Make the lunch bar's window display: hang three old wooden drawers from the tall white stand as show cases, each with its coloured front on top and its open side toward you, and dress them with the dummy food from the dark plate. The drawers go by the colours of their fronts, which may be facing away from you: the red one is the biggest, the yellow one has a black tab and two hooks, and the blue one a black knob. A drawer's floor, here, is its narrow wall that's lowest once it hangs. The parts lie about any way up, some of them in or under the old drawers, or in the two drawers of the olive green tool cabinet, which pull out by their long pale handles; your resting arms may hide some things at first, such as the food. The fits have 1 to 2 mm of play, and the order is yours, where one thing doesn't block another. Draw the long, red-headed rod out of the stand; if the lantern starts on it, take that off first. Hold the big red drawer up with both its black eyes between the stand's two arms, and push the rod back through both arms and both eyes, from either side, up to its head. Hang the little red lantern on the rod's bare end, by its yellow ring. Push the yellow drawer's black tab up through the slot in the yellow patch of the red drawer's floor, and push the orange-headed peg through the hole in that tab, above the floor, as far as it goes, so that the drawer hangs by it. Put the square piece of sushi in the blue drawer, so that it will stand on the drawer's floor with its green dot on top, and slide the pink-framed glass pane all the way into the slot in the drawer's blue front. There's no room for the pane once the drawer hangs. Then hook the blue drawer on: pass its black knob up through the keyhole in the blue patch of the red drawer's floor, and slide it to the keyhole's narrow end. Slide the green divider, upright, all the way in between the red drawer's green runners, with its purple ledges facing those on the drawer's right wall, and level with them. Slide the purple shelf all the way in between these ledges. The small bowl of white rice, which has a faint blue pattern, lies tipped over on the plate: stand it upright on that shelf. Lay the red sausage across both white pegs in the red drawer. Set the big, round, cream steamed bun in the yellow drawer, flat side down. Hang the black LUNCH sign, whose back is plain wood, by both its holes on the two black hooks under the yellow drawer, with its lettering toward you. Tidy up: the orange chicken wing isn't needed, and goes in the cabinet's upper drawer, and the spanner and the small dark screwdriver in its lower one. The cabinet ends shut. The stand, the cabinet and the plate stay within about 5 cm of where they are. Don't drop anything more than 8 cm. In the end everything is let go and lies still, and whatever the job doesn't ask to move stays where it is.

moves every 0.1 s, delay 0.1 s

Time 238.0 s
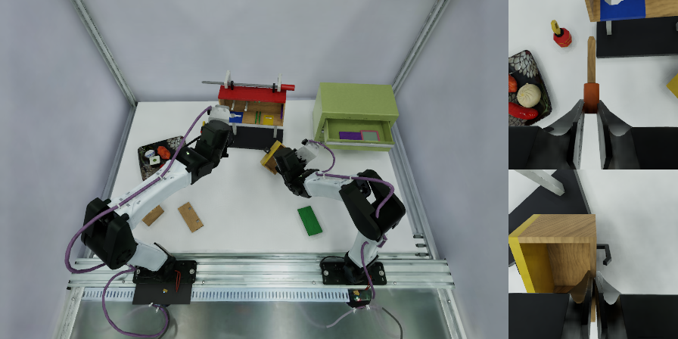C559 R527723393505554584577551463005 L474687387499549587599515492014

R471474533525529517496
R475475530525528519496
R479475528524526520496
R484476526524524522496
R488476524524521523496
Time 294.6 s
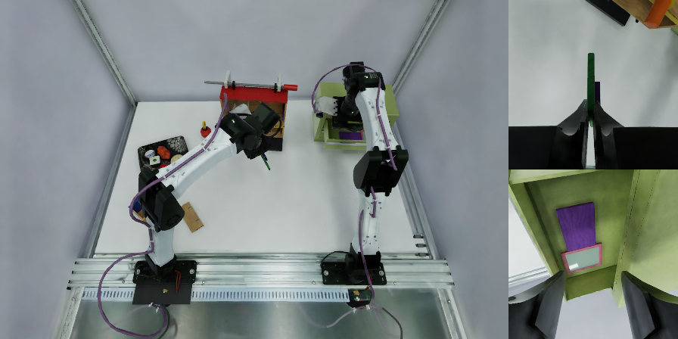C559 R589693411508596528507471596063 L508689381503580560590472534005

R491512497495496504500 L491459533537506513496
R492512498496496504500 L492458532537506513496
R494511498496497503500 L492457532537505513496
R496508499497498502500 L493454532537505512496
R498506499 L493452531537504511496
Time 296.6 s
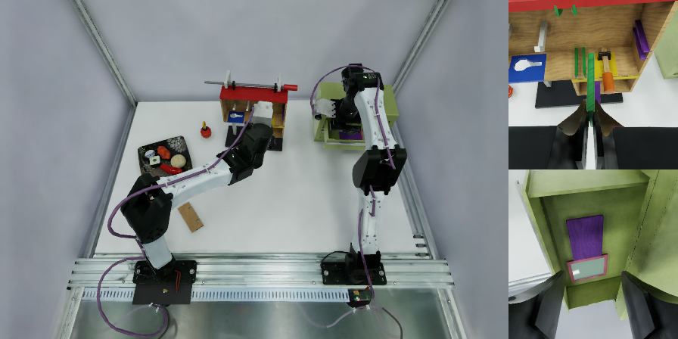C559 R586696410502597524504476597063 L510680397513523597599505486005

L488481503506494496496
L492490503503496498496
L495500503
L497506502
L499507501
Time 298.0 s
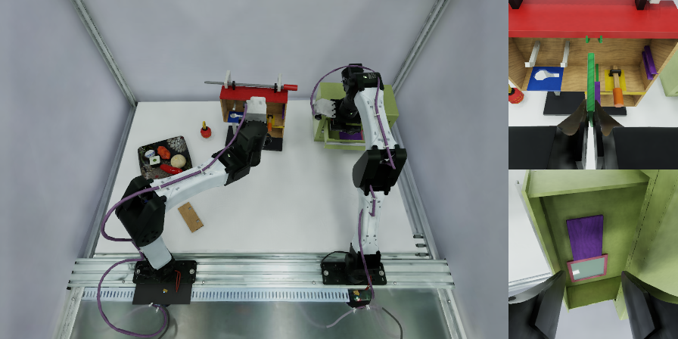C559 R586696410502597524504476597063 L506674398507516598600502493005

L501504499
L501504500
L502498501
L502496501
L502496501
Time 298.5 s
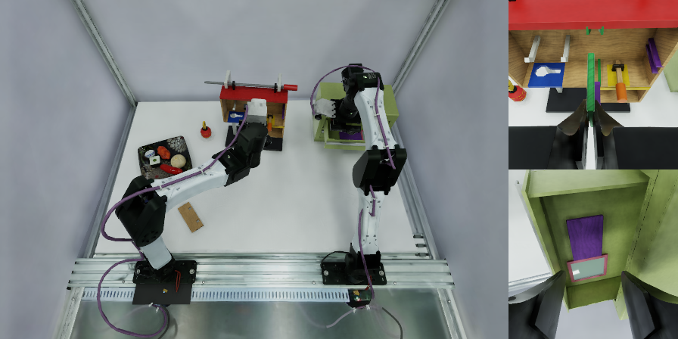C559 R586696410502597524504476597063 L506676397507517598600504492005

L502496501
L502497501
L501498500
hold
hold
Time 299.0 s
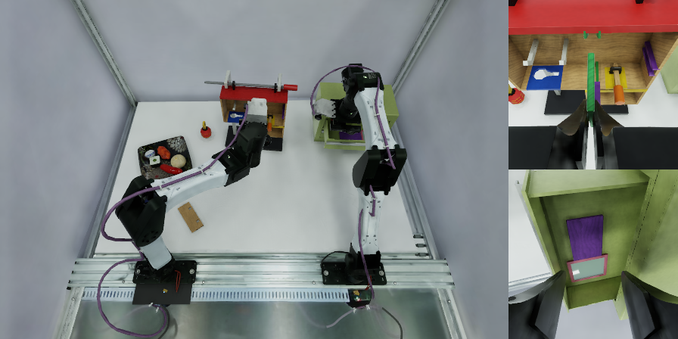C559 R586696410502597524504476597063 L506675398508516598600503491005

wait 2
L500500501
L501500503
L501499505
L502499508
L503499510
L504499511
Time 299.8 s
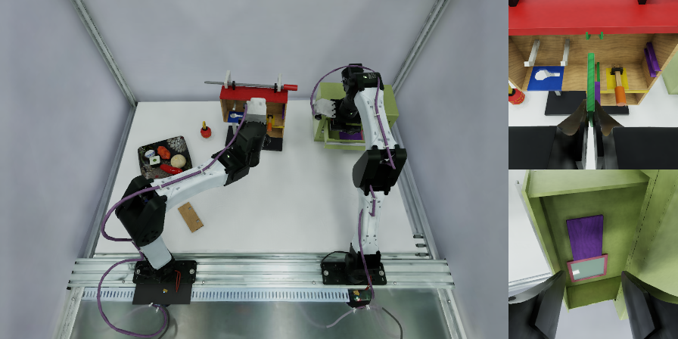C559 R586696410502597524504476597063 L505675398508516598600503491005

L505497512
L506493512
L506490510
L506491509
L505492506
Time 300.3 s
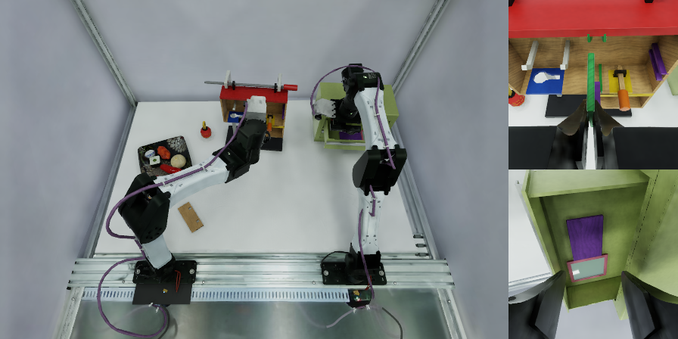C559 R586696410502597524504476597063 L505676401508517598600504492005

L505492506
L505492506
L505492506
L505493506
L504493505502500497496
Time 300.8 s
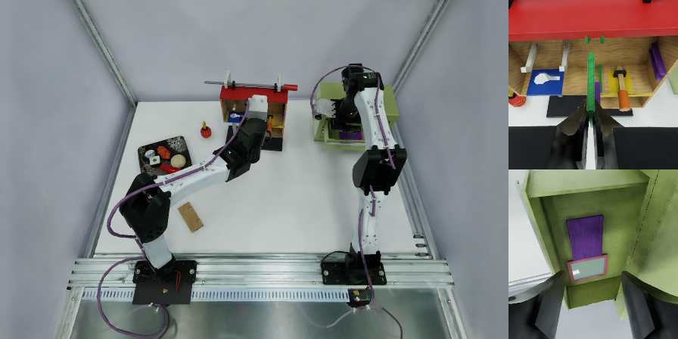C559 R586696410502597524504476597063 L506676401508518598599506491005

L503494504502500496496
L503495503502500496496
L503495502502501496496
L503496501501501496496
L503496501501501497496
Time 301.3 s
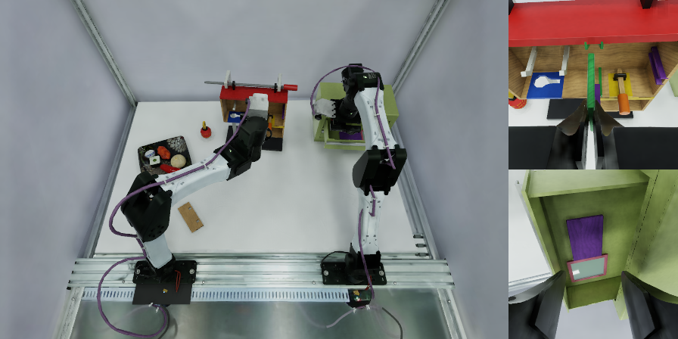C559 R586696410502597524504476597063 L506676402507517598599506492005

L503497500501501497496
L503497499
L503498499
L503498499
L501499499
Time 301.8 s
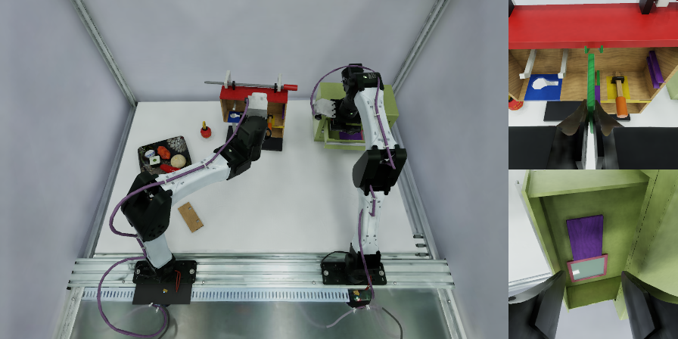C559 R586696410502597524504476597063 L507675403508516598600503491005

L498502498
L497506497498499504496
L496507497497499505496
L495508497497498505496
L495508497497498505496
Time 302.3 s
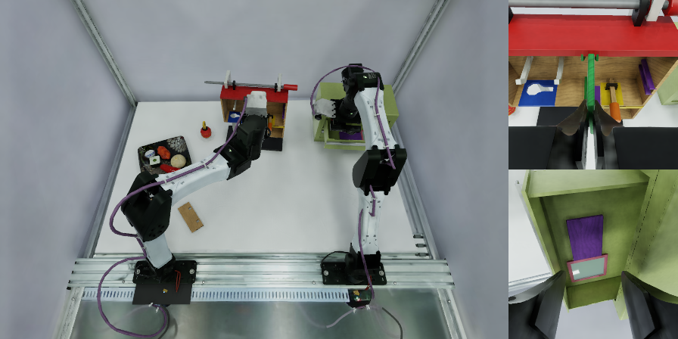C559 R586696410502597524504476597063 L508673403510513599599499490005

L496507497497499505496
L497507497497499504496
L497507497498499504496
L496507498498499504496
L497504499
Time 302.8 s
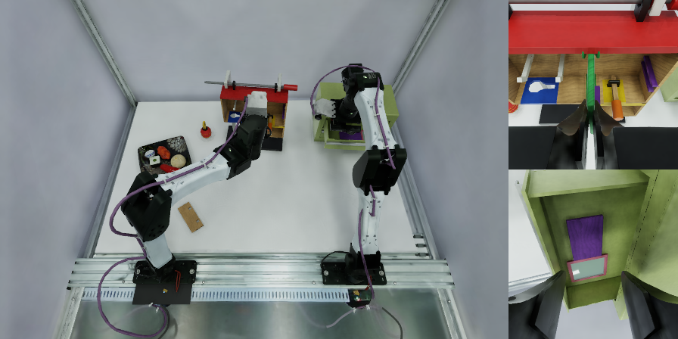C559 R586696410502597524504476597063 L507674403509516598599502490005

L497501500
hold
L500497500
L500498500
L500498500
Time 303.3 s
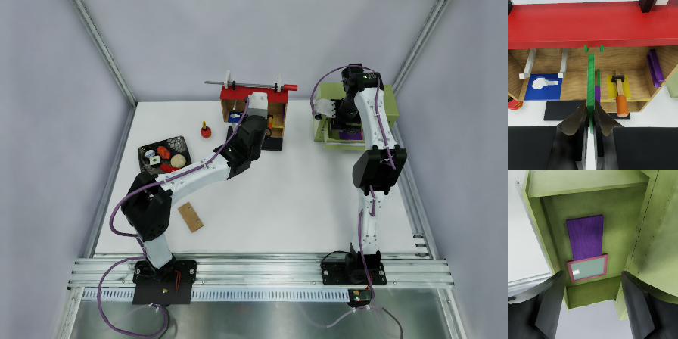C559 R586696410502597524504476597063 L506675403508517598599504491005

L500498501
hold
hold
hold
hold
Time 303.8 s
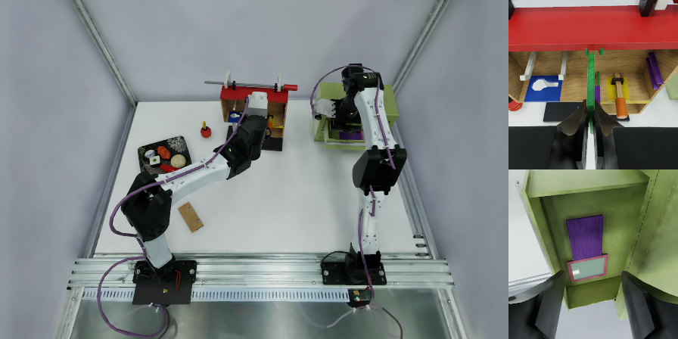C559 R586696410502597524504476597063 L506674403508516598600503491005

hold
hold
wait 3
L502499499501501499496
L504498498503501498496
L504499498505501498496
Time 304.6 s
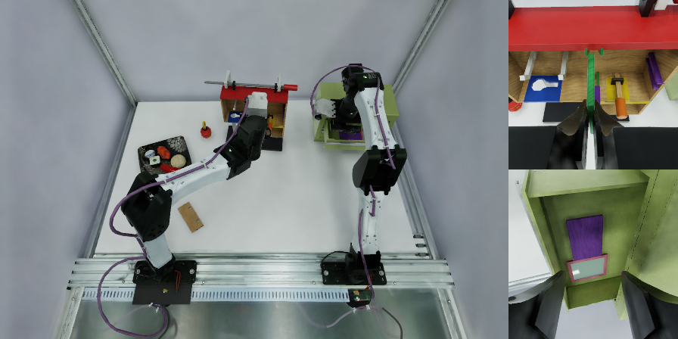C559 R586696410502597524504476597063 L506675403508516598600503491005

L504500499506501498496
L503502501503501499496
L502503503
L503503503498502499496
L503503504496501499496
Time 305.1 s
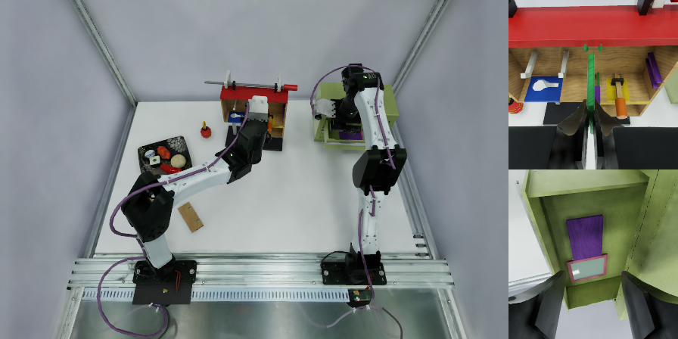C559 R586696410502597524504476597063 L507675402507511599600504492005

L503503505495501499496
L503502506493502500496
L503501507493502500496
L503499508493502499496
L504500508493501499496
L505501508493501499496
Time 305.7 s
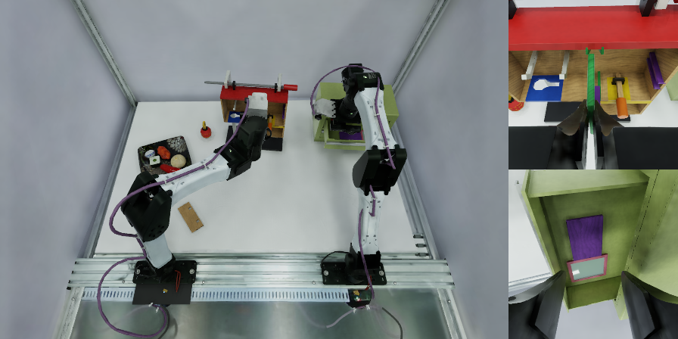C559 R586696410502597524504476597063 L506674403508516598600504492005

L505501509494501499496
L504501510495501499496
L503500510497501499496
L503500510
L502500508
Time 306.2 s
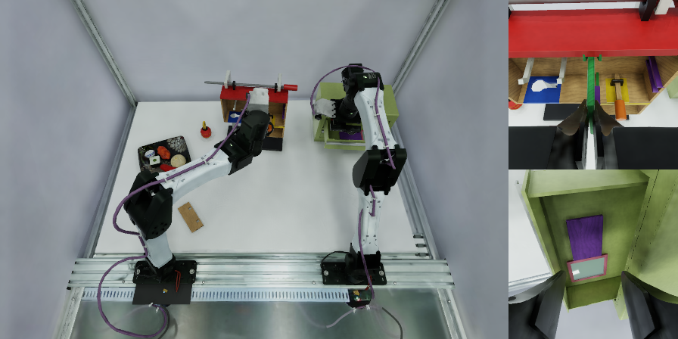C559 R586696410502597524504476597063 L507674405508520598600504491005

L502500507
L502500507
L502500507
L502500507
L502500506
L501501503
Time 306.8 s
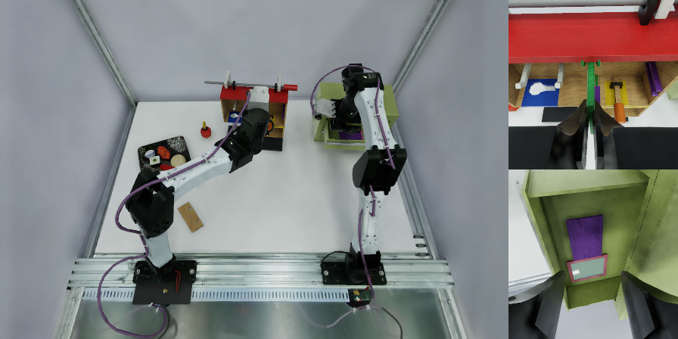C559 R586696410502597524504476597063 L507674406508521598600503491005

hold
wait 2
L501499501
L502498503502501500496
L502498508503501500496
L502498512505501500496
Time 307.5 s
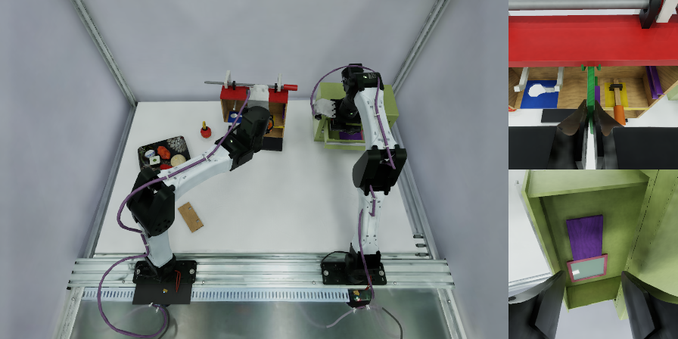C559 R586696410502597524504476597063 L508674407508521597600503491005

L502497512505500500496
L501498512504500500496
L501498511504501501496
L501498510503501501496
L501498510503501501496
